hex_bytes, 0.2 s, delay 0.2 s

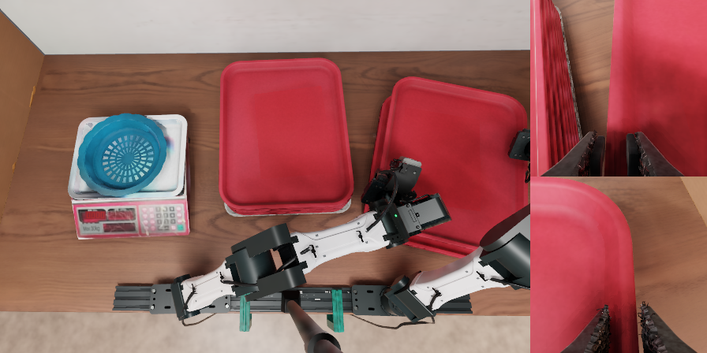R 638 779 358, 29 68 67, 95 -15 -26, 15. L 268 771 254, 12 57 81, 95 17 -26, 13. Camera 916, -2 95 31, 100 2 0

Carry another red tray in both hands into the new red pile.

7417D18A7800800800FFF71F82688A8027F7805FFF
